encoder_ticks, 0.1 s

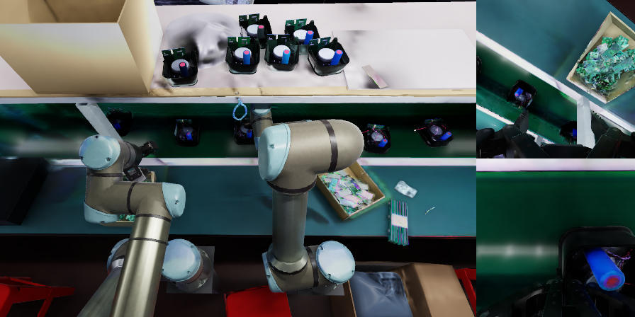R joints 98 -62 112 -160 -93 8, 612 -24 40, 35 0 -94, -1 100 0, 4. L joints 87 -136 134 -117 -83 -33, 307 382 296, 47 11 -88, -50 85 -16, 88. Camera -126 37 1038, 50 2 -86, 2 -100 -2
3161,1337,3322,226,986,2138,4,3039,502,3578,715,1102,1677,88

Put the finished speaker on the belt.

3161,1343,3323,221,986,2138,0,3039,502,3578,715,1102,1677,88
